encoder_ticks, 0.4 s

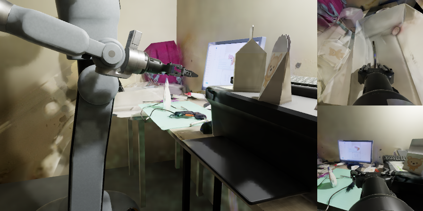R joints -131 74 35 135 9 6 -2, 305 -216 272, 96 16 -24, 17 -99 2, 102. L joints 75 6 43 -100 -87 -16 -15, 212 581 30, 45 15 -88, -3 -98 -18, 30. Camera -35 -968 343, 28 93 -22, 96 -29 -1
552,2889,2447,3579,2155,2117,2021,102,2905,2122,2538,914,1060,1871,1880,30

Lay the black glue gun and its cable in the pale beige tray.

552,2889,2447,3579,2155,2117,2021,102,2907,2253,2537,799,1020,1860,1890,30
